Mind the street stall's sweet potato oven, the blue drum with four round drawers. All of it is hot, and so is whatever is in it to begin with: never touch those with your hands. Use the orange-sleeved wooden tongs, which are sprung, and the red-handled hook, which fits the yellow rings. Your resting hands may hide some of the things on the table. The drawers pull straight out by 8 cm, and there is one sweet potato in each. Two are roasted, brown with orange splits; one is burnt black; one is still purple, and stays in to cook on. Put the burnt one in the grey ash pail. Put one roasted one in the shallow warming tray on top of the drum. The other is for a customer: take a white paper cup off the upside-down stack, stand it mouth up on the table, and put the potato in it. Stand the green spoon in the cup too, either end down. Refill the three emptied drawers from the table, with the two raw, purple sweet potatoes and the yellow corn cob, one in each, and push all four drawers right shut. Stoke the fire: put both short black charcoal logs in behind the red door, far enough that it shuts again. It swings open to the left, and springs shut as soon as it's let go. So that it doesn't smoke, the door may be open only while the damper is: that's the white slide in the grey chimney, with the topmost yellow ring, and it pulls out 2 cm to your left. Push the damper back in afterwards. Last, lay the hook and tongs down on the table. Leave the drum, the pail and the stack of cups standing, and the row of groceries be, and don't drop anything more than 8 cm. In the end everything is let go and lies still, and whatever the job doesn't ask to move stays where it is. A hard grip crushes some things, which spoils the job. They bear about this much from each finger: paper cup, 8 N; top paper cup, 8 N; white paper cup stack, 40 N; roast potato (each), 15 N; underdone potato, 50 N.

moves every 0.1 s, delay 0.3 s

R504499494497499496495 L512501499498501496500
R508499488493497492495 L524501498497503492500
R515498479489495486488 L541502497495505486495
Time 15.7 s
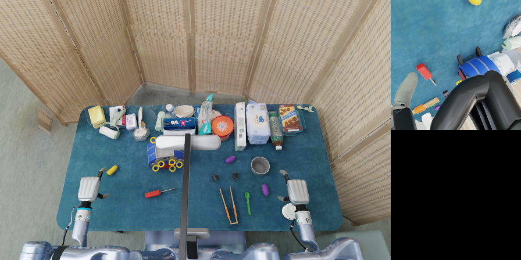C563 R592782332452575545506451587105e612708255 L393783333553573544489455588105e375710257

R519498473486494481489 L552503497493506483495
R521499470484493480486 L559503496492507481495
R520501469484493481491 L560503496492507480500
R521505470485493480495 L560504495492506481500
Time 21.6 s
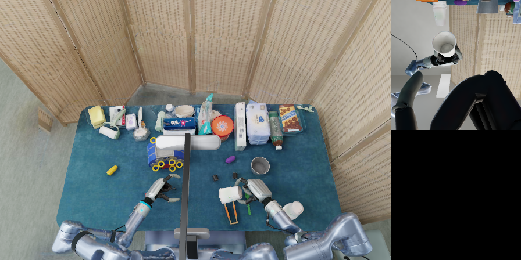C563 R540778322414551494490496599056e607694270 L475787328600500502498500600090e386735275

R439513512497503525500
R450508510498503520500
R461504507499502515500
R480500505500501508500
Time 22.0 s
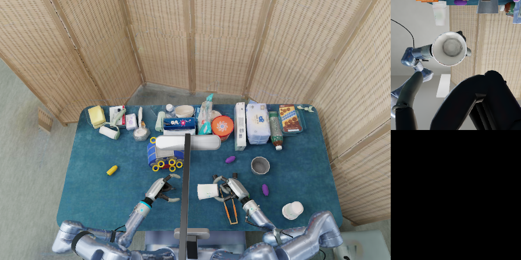C563 R513786327401513497497500600056e603724276 L475787328600500502498500600090e386735275

R492499502
R499499502
hold
hold
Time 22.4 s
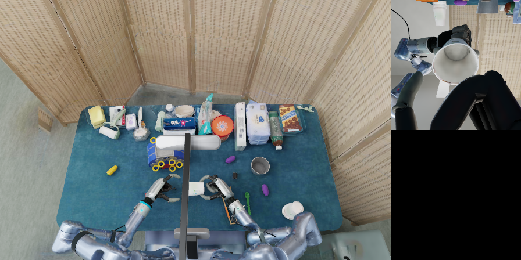C563 R503787329400500498498500600056e596737278 L475787328600500502498500600090e387735275

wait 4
L509500500
L516500500
L516498500500500500500
L512499500
L511499500
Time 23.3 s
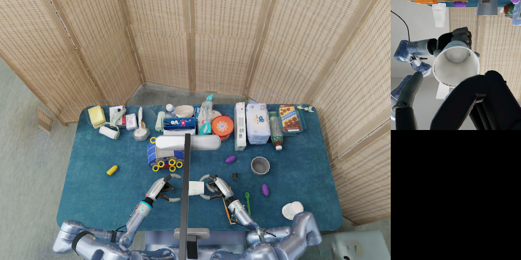C563 R503787329400500498498500600056e596737278 L477788328600501502498500600090e387736275

L511499500
L507498501
L506498501
L506499501
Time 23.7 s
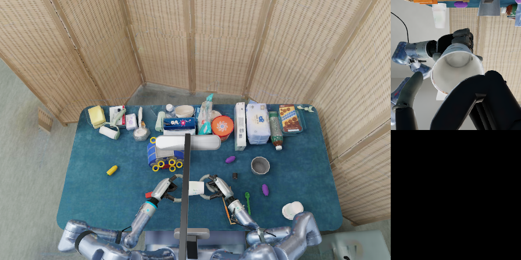C563 R503787329400500498498500600056e596737278 L483788328600502502498500600090e390739276

L508499500
L508499500
L505499500500500499476
L502499501500500499476
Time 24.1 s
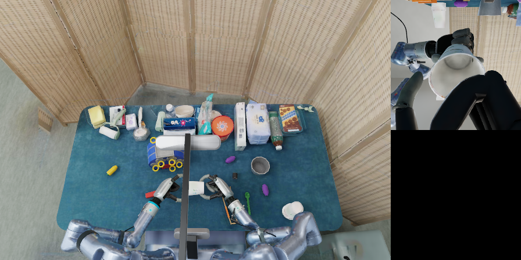C563 R503787329400500498498500600056e596737278 L485788328600502502498500600090e391740277

L500499501500500500492
hold
hold
hold
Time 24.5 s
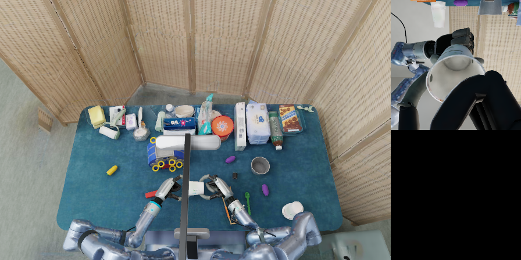C563 R503787329400500498498500600056e596737278 L486787328600501502498500600065e392741277

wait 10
R500500500500500500524
R500500500500500500524
R500500500500500500513
R500500499500500500505
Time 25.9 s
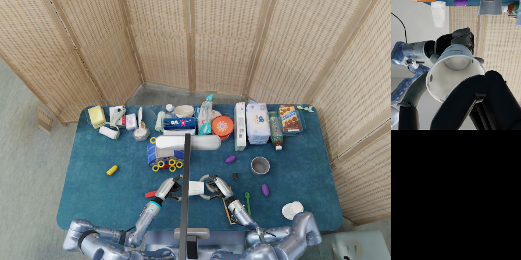C563 R503787329400500498498500600060e596737278 L486787328600501502498500600065e392741277

hold
hold
hold
hold
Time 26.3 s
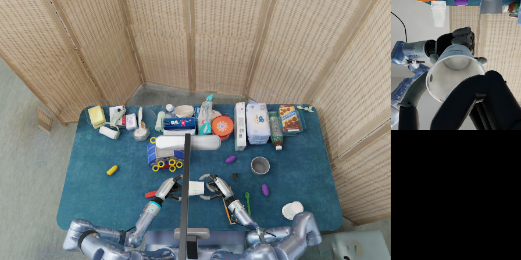C563 R503787329400500499499500600069e596737278 L486787328600501502498500600065e392741277

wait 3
R506500500
R512500500
R515501501
R509501500
R507501500
R507501500
R509502501
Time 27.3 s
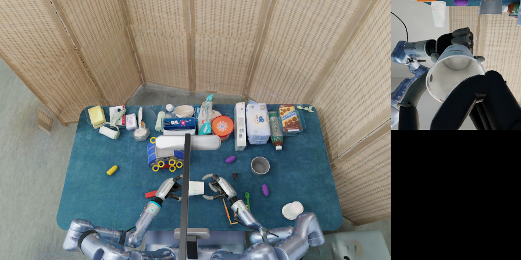C563 R507787329400500499499500600069e598735277 L486787328600501502498500600065e392741277

R509501500
R509501500
R507501500
R504502500
